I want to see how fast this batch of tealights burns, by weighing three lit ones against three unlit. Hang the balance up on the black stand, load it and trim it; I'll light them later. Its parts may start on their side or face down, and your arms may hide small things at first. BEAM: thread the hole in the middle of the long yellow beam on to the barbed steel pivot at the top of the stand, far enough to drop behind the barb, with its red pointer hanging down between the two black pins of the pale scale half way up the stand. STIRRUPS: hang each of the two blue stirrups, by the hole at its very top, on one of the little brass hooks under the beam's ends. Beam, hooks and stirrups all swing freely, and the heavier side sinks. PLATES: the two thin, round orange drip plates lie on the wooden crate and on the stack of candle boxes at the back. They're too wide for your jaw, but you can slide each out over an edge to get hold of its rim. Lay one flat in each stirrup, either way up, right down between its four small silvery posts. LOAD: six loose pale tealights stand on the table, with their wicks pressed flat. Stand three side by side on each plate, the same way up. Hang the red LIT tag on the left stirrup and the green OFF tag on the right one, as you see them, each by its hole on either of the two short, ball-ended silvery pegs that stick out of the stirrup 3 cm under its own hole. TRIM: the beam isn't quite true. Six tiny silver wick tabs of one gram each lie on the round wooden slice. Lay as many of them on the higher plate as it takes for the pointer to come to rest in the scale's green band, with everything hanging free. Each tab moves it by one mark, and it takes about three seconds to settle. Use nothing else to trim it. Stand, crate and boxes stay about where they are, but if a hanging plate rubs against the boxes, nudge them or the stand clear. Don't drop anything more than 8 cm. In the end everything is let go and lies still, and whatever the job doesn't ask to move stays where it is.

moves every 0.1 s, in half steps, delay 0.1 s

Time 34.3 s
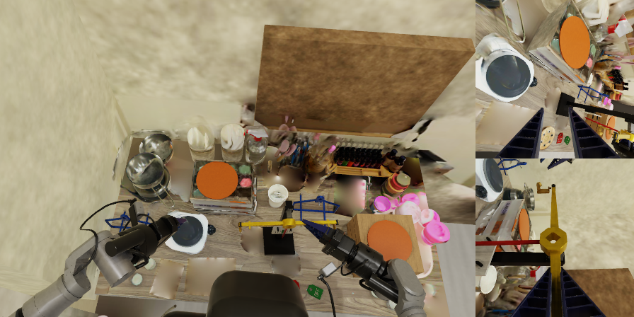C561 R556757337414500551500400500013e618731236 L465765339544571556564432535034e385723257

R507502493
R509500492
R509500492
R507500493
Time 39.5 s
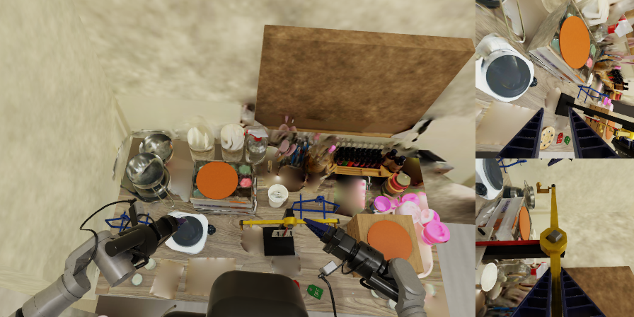C561 R557757338414500552500400500013e617731237 L465765339544571556564432535034e385723257

R500500500500500498523
R500500498500500500518
hold
R510500490
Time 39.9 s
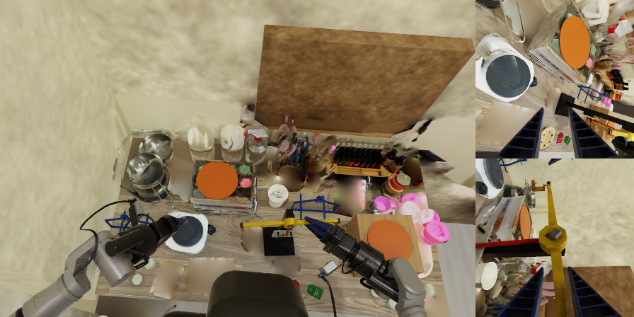C561 R557757339415501552499400500034e618731237 L465765339544571556564432535034e385723257

R523500482
R531502480
R529502483
R526502485
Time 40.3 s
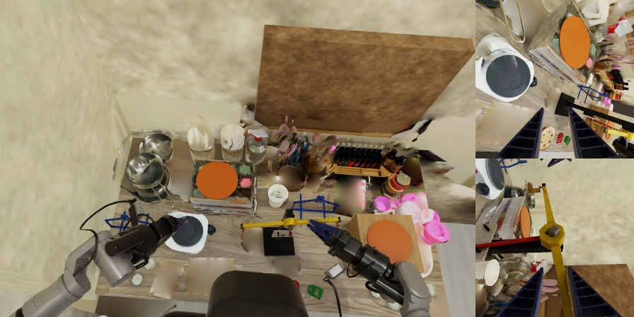C561 R562757336415500552500400500034e618730235 L465765339544571556564432535034e385723257

R520502486
R514502489
R511502492
R511500492
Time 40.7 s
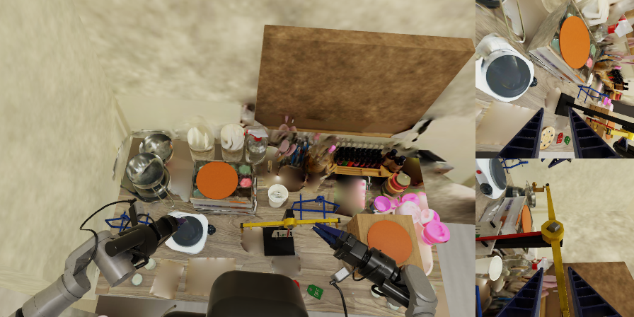C561 R565757334415500552500400500034e619729234 L465765339544571556564432535034e385723257

R511500492
R511502492
R511502492
R509502494
